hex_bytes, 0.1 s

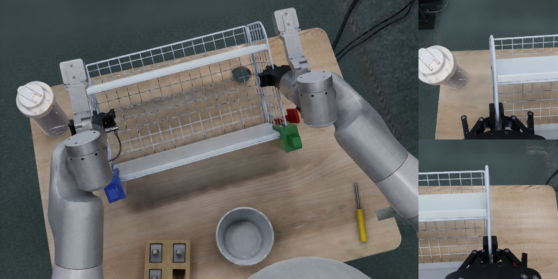R 136 1014 492, -19 78 60, 96 2 28, 4. L -241 1003 381, -19 78 60, 96 2 28, 4. Camera 1217, 0 95 31, 100 0 0

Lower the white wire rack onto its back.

81680F8357EB79B804FFF80B8098487EA79B7FFFFF
